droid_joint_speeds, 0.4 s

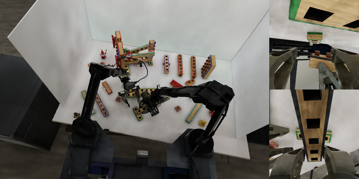R joints 43 11 43 45 29 63, 190 5 75, -9 40 -91, -86 -49 -13, 32. L joints -19 47 7 -39 87 152, 245 61 42, -77 -40 -50, 48 -88 -4, 61. Camera -197 31 996, 50 3 -87, 7 -100 1

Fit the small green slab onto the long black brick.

[0.01, 0.00, 0.00, -0.02, -0.02, 0.02, 1.00, 0.00, 0.00, 0.00, 0.00, 0.00, 0.00, 0.10]
